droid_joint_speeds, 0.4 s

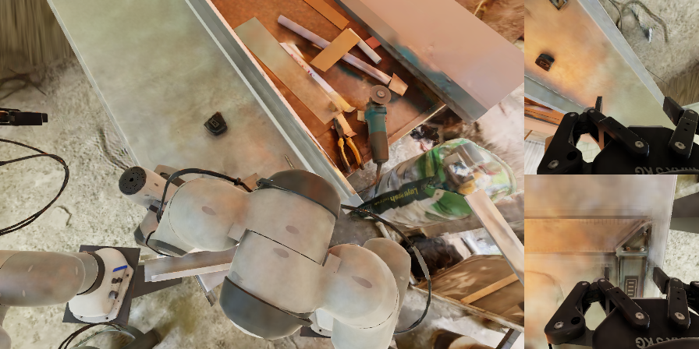R joints 68 28 0 -122 0 149 35, 220 158 15, 0 -1 -100, -56 83 -1, 66. L joints 1 -62 8 -161 5 126 8, 352 419 380, 47 -1 -88, 4 100 1, 88. Camera 72 -140 955, 28 2 -96, 5 -100 0

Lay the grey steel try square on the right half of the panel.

[0.00, -0.01, 0.00, -0.01, -0.01, 0.02, 0.01, 0.69, 0.00, 0.00, 0.00, 0.00, 0.00, 0.00, 0.00, 0.00]
